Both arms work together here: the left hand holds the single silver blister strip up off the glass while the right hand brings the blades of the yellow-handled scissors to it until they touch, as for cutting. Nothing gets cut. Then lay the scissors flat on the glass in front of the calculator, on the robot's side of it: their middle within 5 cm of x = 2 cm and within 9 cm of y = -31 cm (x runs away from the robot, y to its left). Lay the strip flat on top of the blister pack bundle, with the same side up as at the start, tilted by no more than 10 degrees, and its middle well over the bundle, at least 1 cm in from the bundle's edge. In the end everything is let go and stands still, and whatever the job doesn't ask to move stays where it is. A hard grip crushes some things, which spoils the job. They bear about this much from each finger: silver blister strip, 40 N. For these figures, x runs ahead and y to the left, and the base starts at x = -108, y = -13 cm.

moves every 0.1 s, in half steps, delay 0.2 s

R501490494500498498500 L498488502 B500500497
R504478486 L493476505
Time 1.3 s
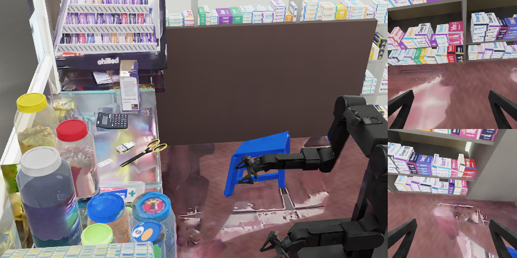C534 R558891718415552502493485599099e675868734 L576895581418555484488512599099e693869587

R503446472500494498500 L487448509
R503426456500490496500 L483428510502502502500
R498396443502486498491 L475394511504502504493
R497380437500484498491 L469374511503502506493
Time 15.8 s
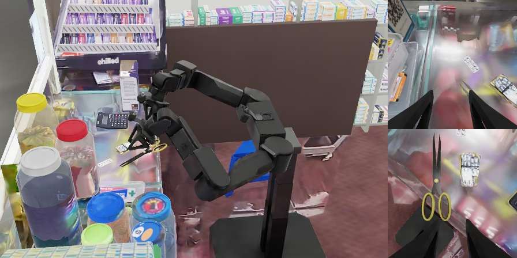C534 R454760648468589468429500570035e494739733 L439754600423563492490500599047e521759556

R480548446506500503500
R484528446
R485538448
R485552456e497504453
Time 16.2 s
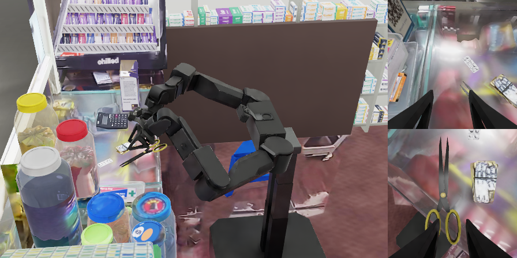C534 R451769637470590468428500569035e493738725 L438754600423563492490500599047e521759556

R488552462502498496500e501498458
R490530479
R494516485
R499524490
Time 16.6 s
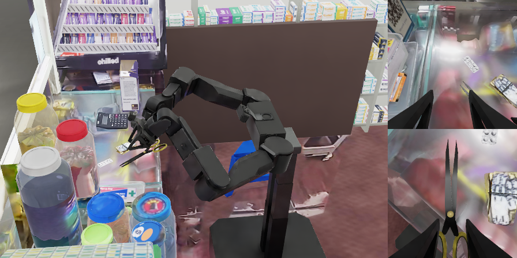C534 R449777629471590468427500568035e492739717 L438754600423563492490500599047e521759556

R501530492
R503534490e499502490
R505532490e501498490
R505518494
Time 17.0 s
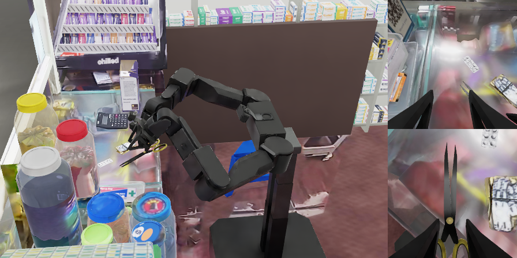C534 R447780629470590467428501569035e491740716 L438754600423563492490500599047e521759556

R509510493
R509514493
R509520493
R507516495
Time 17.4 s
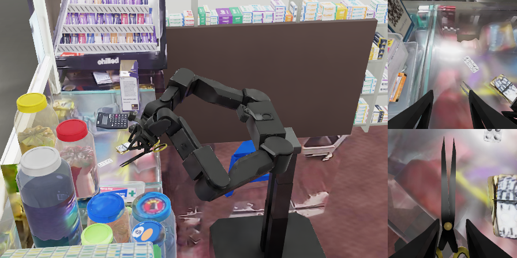C534 R447783628470590468428501569035e491740716 L438754600423563492490500599047e521759556

R507514495
R507514495
R504514496
R507514495
R507514495
R504510496
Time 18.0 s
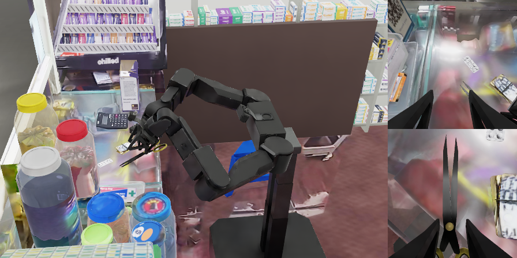C534 R448784628470590468427501569035e491740716 L438754600423563492490500599047e521759556

R502506496
R502506496
R502506496
R502504496
R502504496
R502506496
R502504496
R502504498
R502504498
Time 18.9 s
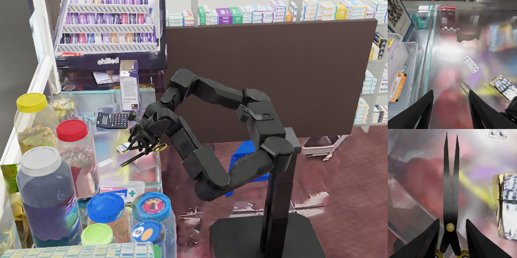C534 R448784628470590468427501569035e491741716 L438754600423563492490500599047e521759556

R502504498
R502504498
R502504498
R502504498
R503506494500500500494
R503508490500500500494
R503508494502500500488 Le508484499
R500508498502500500488 Le508484499
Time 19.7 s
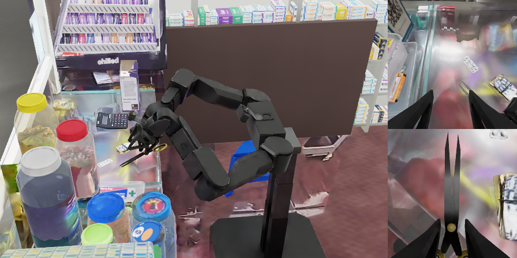C534 R448784628470590468427501569031e491741715 L438754600423563492490500599047e521758556

R498508502500502500488 L502498496
R495508506500502500490 L500504502
R493508507502502500491 L500504500
R491508511502504498494
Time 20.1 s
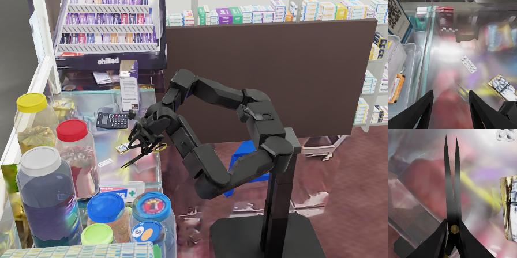C534 R449784626470590467427500568013e491741714 L438753601422563493491500600047e521757556

R489508511502504500494
R489508511502504500495 L500504500
R491508511502504500495 L500504498
R489496511500504500504
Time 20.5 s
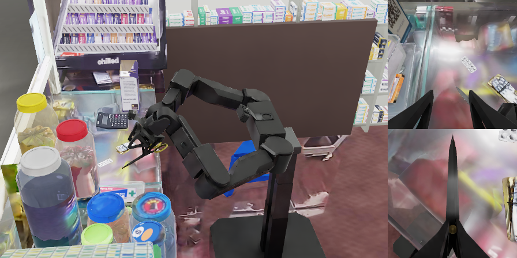C534 R450784625470589467426500568009e491741714 L438753601423563493491500600047e521757556

R489486511
R488456517500502500500 L496506500502496498500
R488428523500500500500 L492508503502492496500e505466511
R486426519 L491506507e507458511
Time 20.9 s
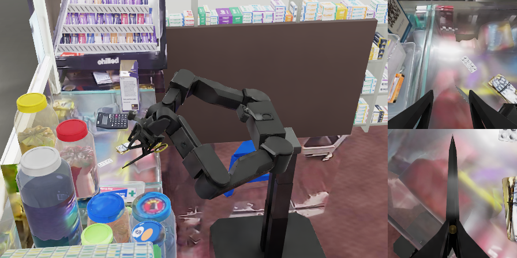C534 R450784626472591468426500567009e492740714 L438754601423563492490499599047e522755557

R477438544493496505500 L488500501496490498500
R479456570496484504500e510482573 L479512508503486492500
R468460597494486501500e510488594 L472524517501486490500
R470462575496496504500 L480514518501494494500e491468529
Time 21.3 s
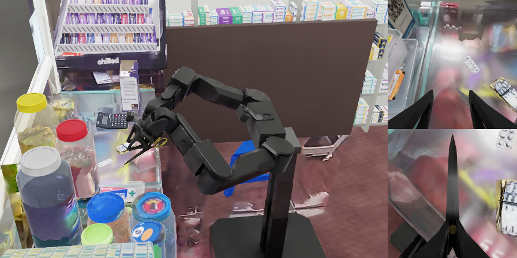C534 R450779628474591467420499560009e493738716 L437756600425566489483498599047e522750558

R477466566496494504500 L478516516503490494500e490462535
R487470569496482504500 L473508507499480494500
R477472588494484501500 L465524523501480488500
R472474575494496501500e516490558 L476520520501488492500
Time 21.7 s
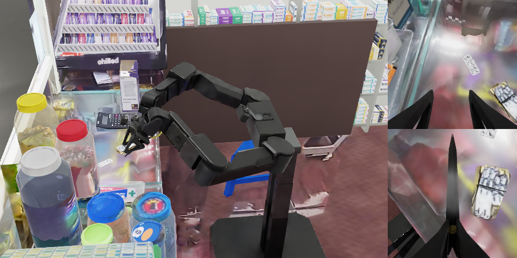C534 R448777641479591464412499547009e493738729 L432760603431571483473497596047e518745566

R474478568494496501500e517492550 L470524517503486490500e478476554
R477476578500486504500 L462534520508476485500e470472577
R475466568496494504500 L465516512499478492500
R467466561492504501500 L461518522503478490500
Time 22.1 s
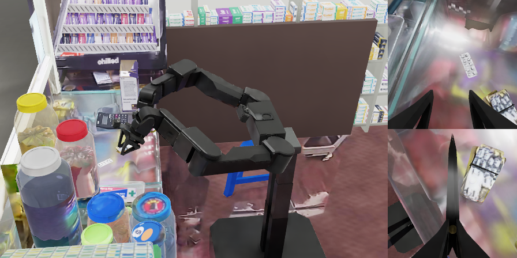C534 R447778652486591462406499534009e494739737 L426768607442578478461497592047e513742577

R479470546494498501500 L457534524508472485500
R484474533492502501500e516480520 L449544523508468485500
R485476525492506501500e519476514 L457550526506474485500e465506617
R485476529500508504500 L467544511505478487500e477504598
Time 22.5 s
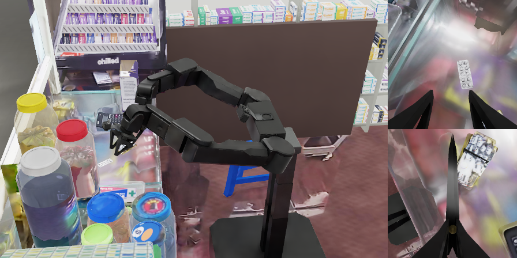C534 R444777657487591460405500531009e495739741 L420770611450582472448497586047e507740591

R488464521495506506500 L477518489496484498500
R490462519493506505500 L487522495500490500500
R488464519495506506500 L494530501
R492474517496504504500e515480508 L496536502500496496500
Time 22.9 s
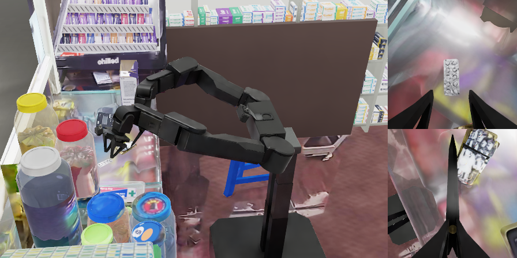C534 R444778659488591461405501532009e496738741 L414777615459586470439499579047e502741607

R495488508e510484501 L497530506e496506518
R495498508 L496516504e498498518
L496506502
R500500500 L500500500500500500500 B500500500
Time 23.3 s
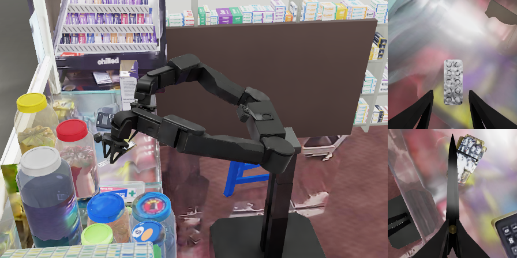C534 R443774661485590459406500534009e498735742 L414784614463588471437499577047e501743608

L500500500500500500500 B500500500
hold
L497502506
L499502506
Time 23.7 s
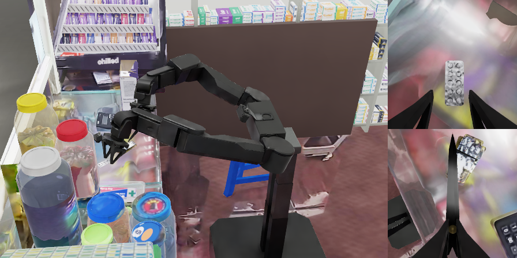C534 R442774661485590459406500534009e498735742 L414783614462588470436500577047e501743608

L500502504
L499502506
L499502506
hold
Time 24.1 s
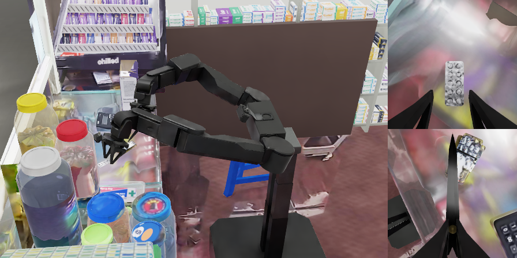C534 R442774661485590459406500534009e498735742 L414783614462588470436500577047e501743608

hold
R500500500500500500506 L497502508
L495504514498500502500
L495508510498500502495
L497514510500502500495
L500514504500500498491
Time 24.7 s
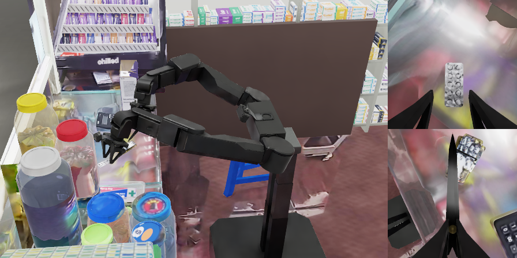C534 R442773661485590459406500534009e498735742 L413783614461587469436500577046e501743609

L502510504500500498491
L500506502500500500491
L500506502500500500491
L500506502500500498491
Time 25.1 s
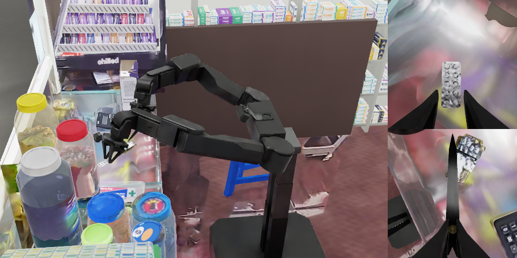C534 R442773661485590459406500534009e498735742 L413784614461587468436500577032e500744609

L500506502500502498491
L500506502500500500491
L500506502500500500495
L500506502500502498495
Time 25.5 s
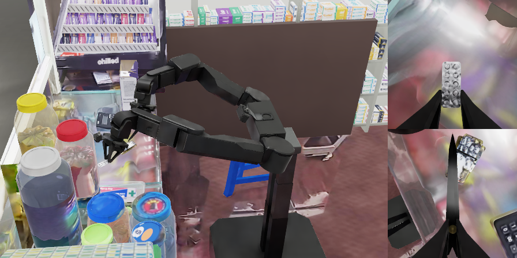C534 R442773661485590459406500534009e498735742 L413784614461587468436500577025e500744609

L500506502500500498495
L502506502500500500505
L502496502
L500486502
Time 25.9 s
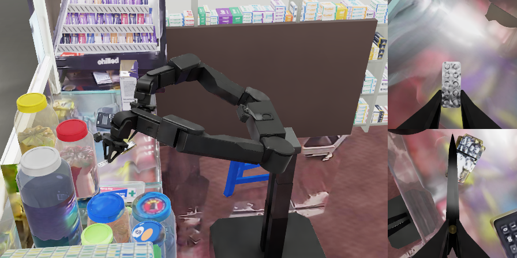C534 R442773661485590459406500534009e498735742 L413784614461587468436500577025e500744610

L502458500500504500500e515468514
L506432503500506502500e523454514
L514426499496518504500
L520438502499528506500
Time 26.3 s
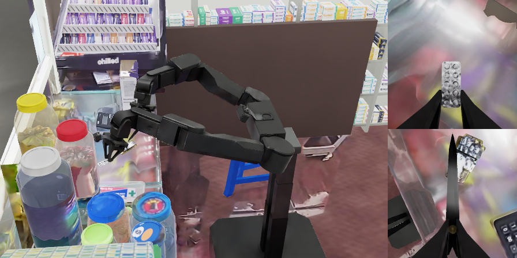C534 R442773661485590459406500534009e498735742 L414781616463588471439500579025e502741609

L530462505500534502500
L532476505502536500500
Re505492494 L531478513500538502500
Re505492494 L532476517500538502500
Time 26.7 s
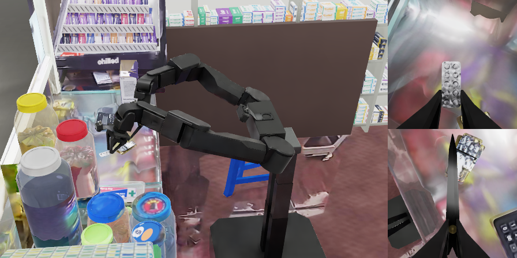C534 R442773662485590459406500534009e498735742 L416774617457587478455500589025e506736602

R490500501 L533474515502536502500e536476447
R486502497 L531474511502536502500e535476451
R475504493 L528472503497530506500
R475506491 L522480498498520504500
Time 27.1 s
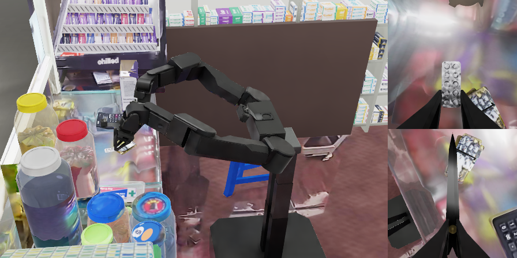C534 R442773662485590459406500535009e499734742 L422773622453588492481499598025e511733591

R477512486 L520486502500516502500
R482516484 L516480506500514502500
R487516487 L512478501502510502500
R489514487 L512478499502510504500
